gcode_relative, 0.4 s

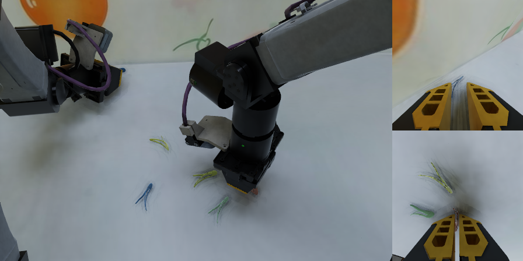R 219 -66 16, -1 0 -100, 81 -59 -1, 3. L 497 162 25, 73 -53 -43, -58 -81 2, 20. Camera -113 36 530, 65 -5 -76, -7 -100 0

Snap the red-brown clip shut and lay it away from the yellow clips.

T1 G91 G1 X1.8 Y-21.1 Z26.0 A-0.2 B0.4 C4.2 S0.0
T2 G91 G1 X1.0 Y5.7 Z-0.3 A0.1 B-0.3 C-0.1 S20.6
